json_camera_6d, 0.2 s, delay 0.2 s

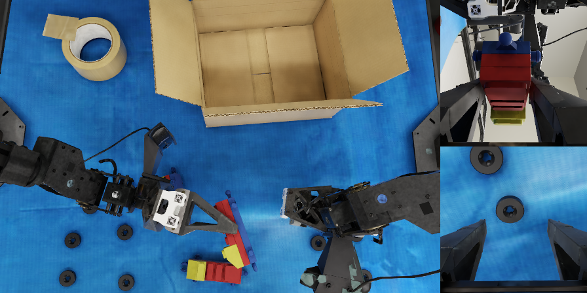R 169 117 628, -4 23 97, -98 -19 0, 49. L 8 114 518, 97 25 -4, 2 -23 -97, 31. Camera 681, 2 -21 -98
{"right": {"position": [0.169, 0.117, 0.628], "rotation": [-0.186, 0.954, -0.233, -0.982, -0.191, 0.003], "gripper": 0.049}, "left": {"position": [0.008, 0.114, 0.518], "rotation": [0.251, -0.941, 0.228, 0.019, -0.231, -0.973], "gripper": 0.031}}

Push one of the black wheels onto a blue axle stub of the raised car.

{"right": {"position": [0.174, 0.118, 0.643], "rotation": [-0.195, 0.956, -0.217, -0.981, -0.192, 0.034], "gripper": 0.049}, "left": {"position": [0.008, 0.114, 0.515], "rotation": [0.253, -0.940, 0.226, 0.007, -0.232, -0.973], "gripper": 0.020}}
